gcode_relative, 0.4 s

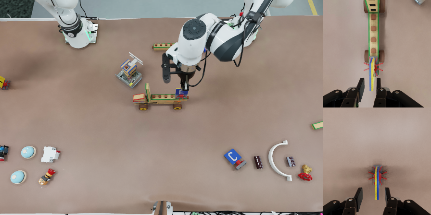R 332 -930 130, 0 1 -100, -4 -100 -1, 43. L 450 118 237, 0 -1 -100, -100 -2 0, 24. Camera 861 37 1038, -35 -2 -94, -1 100 -2

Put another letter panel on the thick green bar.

T1 G91 G1 X0.0 Y-0.3 Z-18.0 A0.3 B0.0 C-0.5 S42.3
T2 G91 G1 X0.0 Y0.0 Z0.0 A0.0 B0.0 C0.0 S23.8
